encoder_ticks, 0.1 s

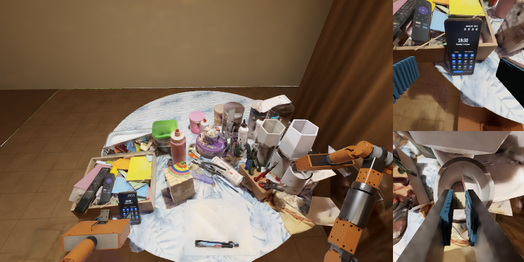R joints 123 -86 -61 -92 1 101 -32, 536 -454 193, 43 3 -90, 7 -100 0, 12. L joints -66 -72 146 -136 48 81 -54, 340 301 170, 71 4 -70, 5 -100 0, 88. Torso joints 294. Base. Camera 59 0 852, 73 1 -68, 0 -100 -1
3453,1068,1351,1004,2061,3202,1679,12,1296,1230,3705,498,2589,2969,1438,88,294,0,0,2048

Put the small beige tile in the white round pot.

3454,1069,1355,1006,2059,3198,1675,0,1296,1230,3705,498,2589,2969,1438,88,294,0,0,2048
